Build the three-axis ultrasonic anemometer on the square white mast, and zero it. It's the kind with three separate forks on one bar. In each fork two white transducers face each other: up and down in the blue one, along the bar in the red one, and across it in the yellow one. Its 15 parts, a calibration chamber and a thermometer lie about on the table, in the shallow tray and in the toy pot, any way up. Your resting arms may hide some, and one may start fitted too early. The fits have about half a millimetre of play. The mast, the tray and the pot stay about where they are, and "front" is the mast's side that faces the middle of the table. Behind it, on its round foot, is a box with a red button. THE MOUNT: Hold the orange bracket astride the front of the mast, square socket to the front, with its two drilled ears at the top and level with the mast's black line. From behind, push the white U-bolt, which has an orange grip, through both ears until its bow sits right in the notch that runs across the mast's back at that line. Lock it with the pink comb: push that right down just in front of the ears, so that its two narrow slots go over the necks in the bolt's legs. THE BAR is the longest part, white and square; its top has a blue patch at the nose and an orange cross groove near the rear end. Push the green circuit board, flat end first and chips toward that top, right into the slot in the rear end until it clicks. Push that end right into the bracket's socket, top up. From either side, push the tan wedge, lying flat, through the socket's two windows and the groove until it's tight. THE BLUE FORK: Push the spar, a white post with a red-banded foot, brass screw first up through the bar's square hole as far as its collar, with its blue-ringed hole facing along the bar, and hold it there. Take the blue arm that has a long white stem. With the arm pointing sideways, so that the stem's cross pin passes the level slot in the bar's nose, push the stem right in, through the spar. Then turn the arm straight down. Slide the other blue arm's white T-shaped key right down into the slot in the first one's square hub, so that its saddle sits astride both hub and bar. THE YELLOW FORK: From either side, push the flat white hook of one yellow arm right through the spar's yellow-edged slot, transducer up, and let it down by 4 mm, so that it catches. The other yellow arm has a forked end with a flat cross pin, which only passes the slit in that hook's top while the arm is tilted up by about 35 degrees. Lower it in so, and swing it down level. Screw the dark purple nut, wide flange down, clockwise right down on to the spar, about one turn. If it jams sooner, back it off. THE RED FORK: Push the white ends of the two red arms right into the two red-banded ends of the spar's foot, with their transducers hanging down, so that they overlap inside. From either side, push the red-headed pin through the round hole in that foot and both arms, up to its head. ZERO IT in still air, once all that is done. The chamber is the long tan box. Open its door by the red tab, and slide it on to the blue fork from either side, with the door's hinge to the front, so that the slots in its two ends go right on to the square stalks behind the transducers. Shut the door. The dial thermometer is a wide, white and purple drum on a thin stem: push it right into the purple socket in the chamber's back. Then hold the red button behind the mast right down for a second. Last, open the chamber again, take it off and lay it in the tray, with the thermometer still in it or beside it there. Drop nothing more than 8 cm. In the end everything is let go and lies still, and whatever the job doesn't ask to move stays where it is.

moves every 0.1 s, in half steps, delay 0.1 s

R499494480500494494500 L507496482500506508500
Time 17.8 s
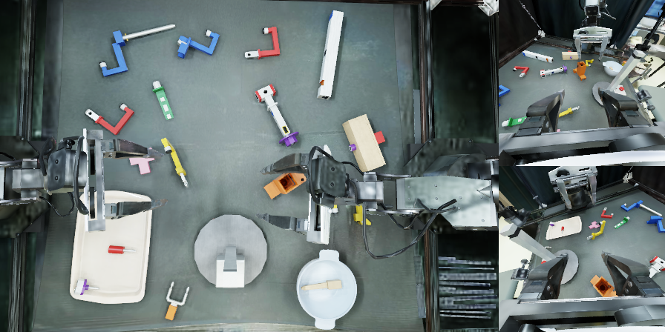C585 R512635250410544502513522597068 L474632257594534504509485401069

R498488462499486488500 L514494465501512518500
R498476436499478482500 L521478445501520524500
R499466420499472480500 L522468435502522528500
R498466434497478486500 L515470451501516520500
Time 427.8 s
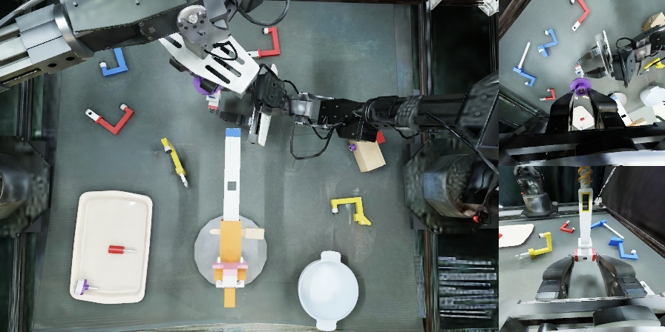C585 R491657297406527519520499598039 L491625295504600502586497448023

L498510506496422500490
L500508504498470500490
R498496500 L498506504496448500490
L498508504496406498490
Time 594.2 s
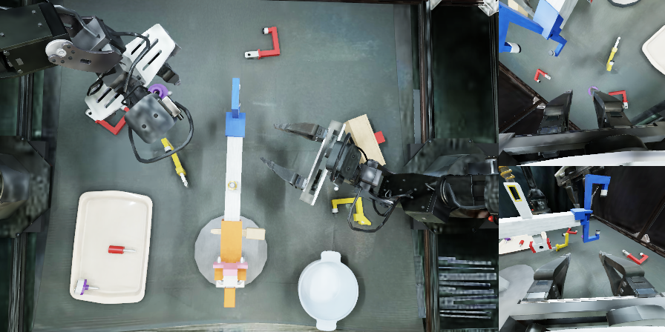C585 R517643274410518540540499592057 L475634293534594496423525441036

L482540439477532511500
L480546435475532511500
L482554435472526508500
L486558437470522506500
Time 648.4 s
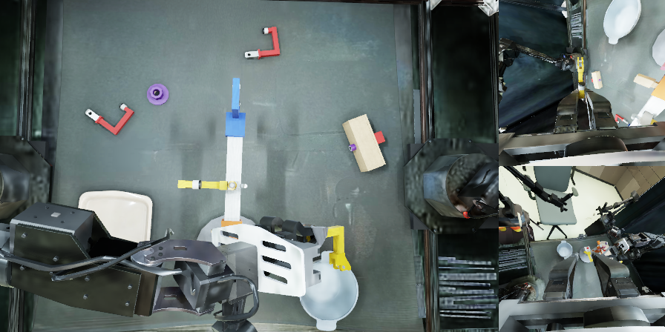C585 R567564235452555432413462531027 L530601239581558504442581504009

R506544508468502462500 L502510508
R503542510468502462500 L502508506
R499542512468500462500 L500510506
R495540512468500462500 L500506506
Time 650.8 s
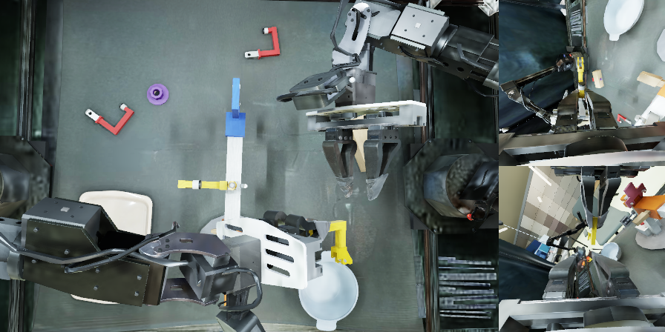C585 R543603249497509400442581509027 L531602240582558504442581506009

R488506495498494502500
R488506495498494502500
R488504495498494502500
R488504497498494502500
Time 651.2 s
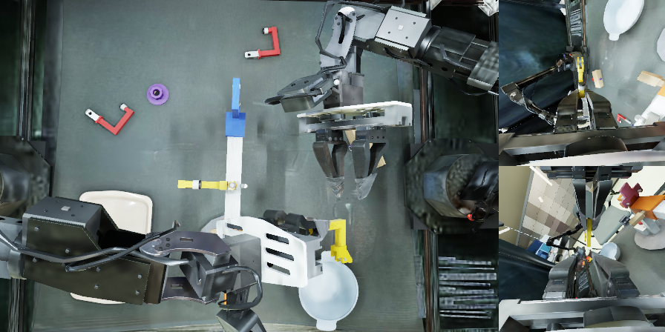C585 R540605249499509400443582508027 L531603241582558505442581506009

R492502496498494504500
R498498496498494504500
R500494496498496504500
R502492496498496506500
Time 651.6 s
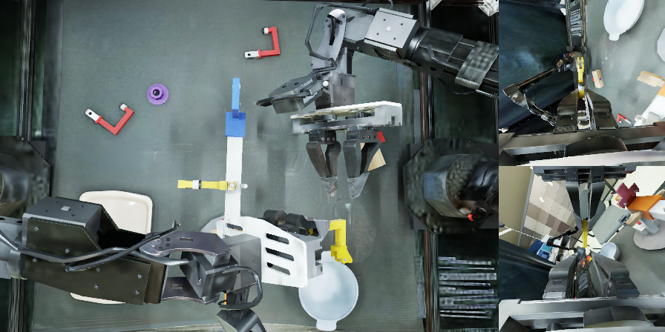C585 R539606249499508400444583507027 L531603241582558505442581506009

R502494496500496506500
R502494496500496504500
R502494496500496506500
R502494494498496506500
R502494496500496506500
R502494496500496504500
R504494496498496504500
R504494496500496504500
R502494496500496506500
R502494494498496506500
R502494494498496506500
R504494496500496504500
R504494496500496506500
R504494496498496506500
R503496480498496506500
R500500466498498506500
R501500454498498506500
R503500450498498506500
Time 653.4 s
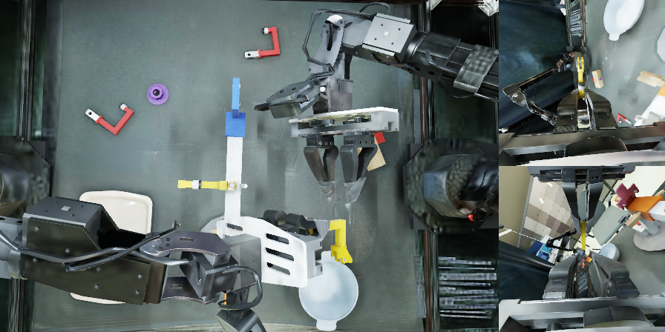C585 R538607247499508400445583507027 L531603241582558505442581506009

R506496466498496508500
R504496468498496508500
R504496470500498508500
R504494468498498508500
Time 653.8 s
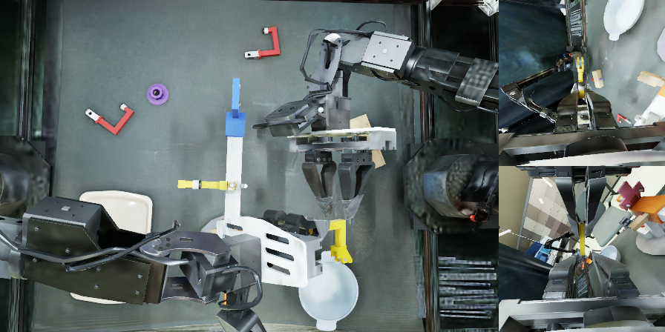C585 R537608241498508400444583507027 L531603241582558505442581506009

R505492476498498508500
R505494478498496506500
R507494478498496506500
R507492480498496506500
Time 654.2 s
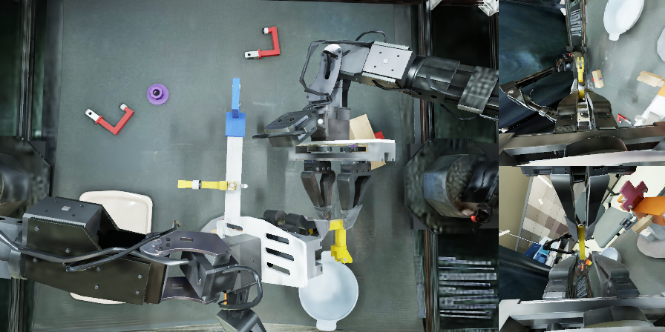C585 R537609238497508400444582508027 L531603241582558505442581506009

R509492477498496506500
R509494477500496506500
R507494480500496506500
R507492484498496506500
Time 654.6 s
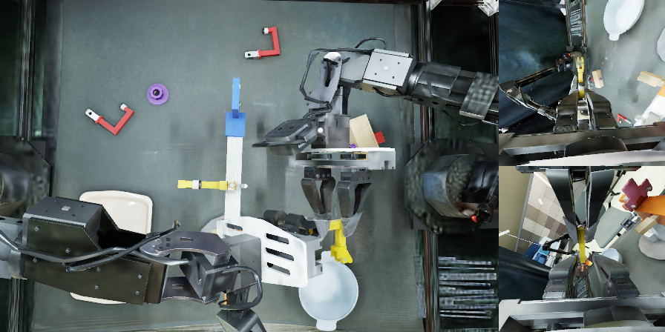C585 R537609236498508400444582508027 L531603241582558505442581506009

R507492490498496506500
R508492492498496506500
R508492492498496506500
R508492494498496506500
R508492492498496506500
R508492492498496506500
R508492492498496506500
R508492492498496506500
R508492492498496506500
R508492492498496506500
R508492492498496506500
R510492491498496506500
R508492492498496506500
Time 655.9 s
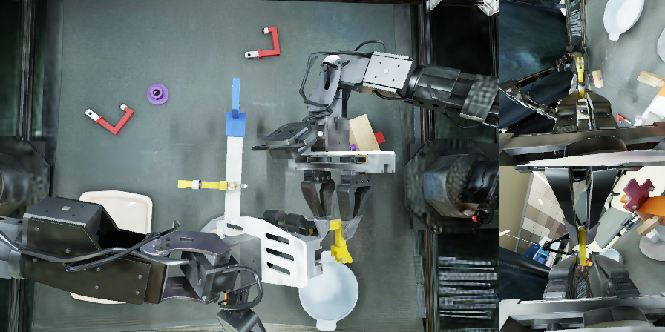C585 R537609235497508400444582508027 L531603241582558505442581506009

R508492494498496506500
R508492494500496506500
R508494494498496506500
R508494494498496506500
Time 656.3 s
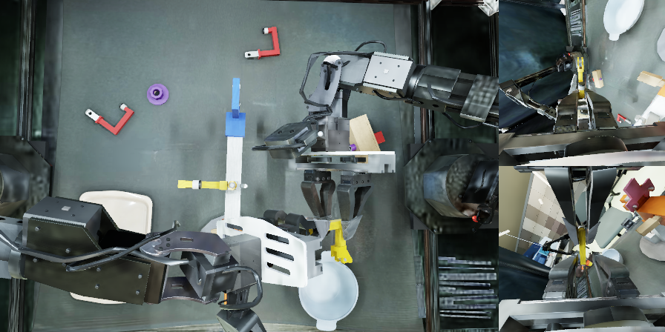C585 R537609235497508400444582508027 L531603241582558505442581506009

R508494492498496506500
R508492494500496506500
R508494494500496506500
R508494494498496506500
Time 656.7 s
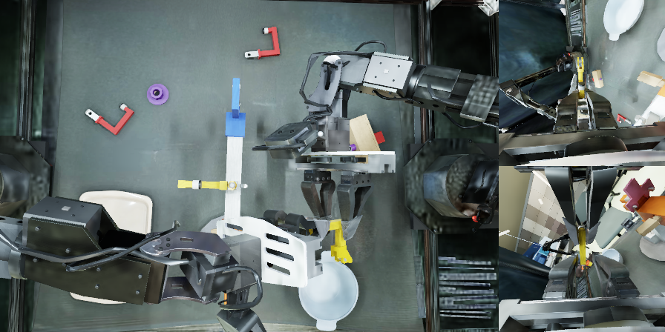C585 R537609235497508400444582508027 L531603241582558505442581506009

R508492492498496506500
R508492494498496506500
R508492494498496506500
R508492494498496506500
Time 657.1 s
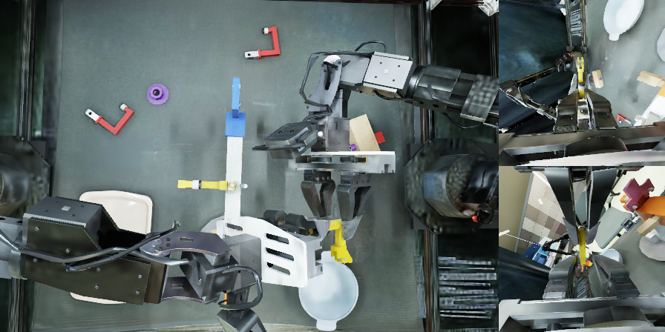C585 R537609235497508400444582508027 L531603241582558505442581506009

R508494494500496506500
R508492492498496506500
R508492494498496506500
R508492494498496506500
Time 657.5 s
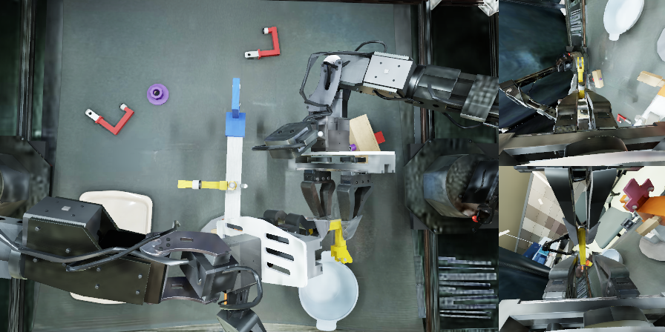C585 R537609235497508400444582508027 L531603241582558505442581506009

R508492494498496506500
R508494494500496506500
R508492494498496506500
R508492494498496506500
R510492493498496506500
R508492494498496506500
R510492491498496506500
R508492494498496506500
R508492494498496506500
R508492494500496506500
R508492494498496506500
R508492494498496506500
R508492494498496506500
R508492494500496506500
R508492494498496506500
R508492494498496506500
R510494493498496506500
R510494493500496506500
R510492493500496506500
R510494491500494506500
R508494494498496506500
R508492494498496506500
R508494494500496506500
R508492492498496506500
R508492494498496506500
R508494494498496506500
R508494494498496506500
R508492492498496506500
R508494494498496504500
R508494494498496506500
R508494494498496506500
R508492494498496506500
R510494491498494504500
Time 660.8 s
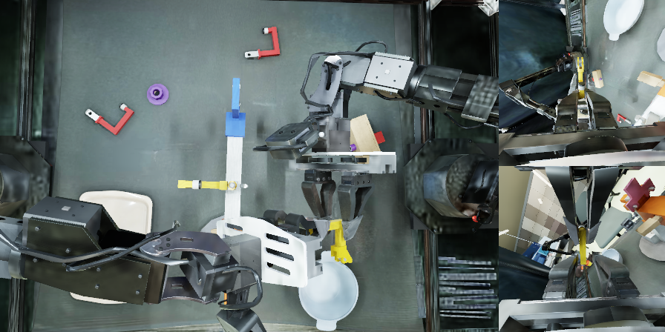C585 R537609235498508400443582508027 L531603241582558505442581506009

R508494494498496504500
R510494491498494506500
R508494492498496506500
R510494491498494504500
R511496487498492504500
R513496487498492504500
R511494489498494504500
R510494491498494504500
R510496493498494504500
R510494493498496504500
R510496493498496504500
R508494494498496504500
R508494494498496506500
R508494494498496506500
R508496494498496506500
R508494494498496506500
R508494494498496504500
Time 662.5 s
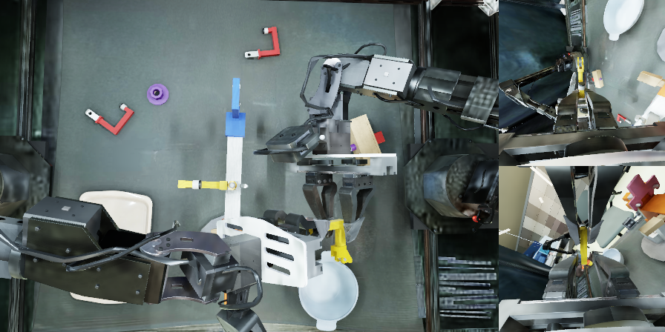C585 R538609234499507400443582507027 L531603241582558505442581506009

R508494494498496504500
R508496494498496504500
R508494494498494504500
R508494494500496504500
R508494494498496504500
R508494494498496504500
R508496494498496504500
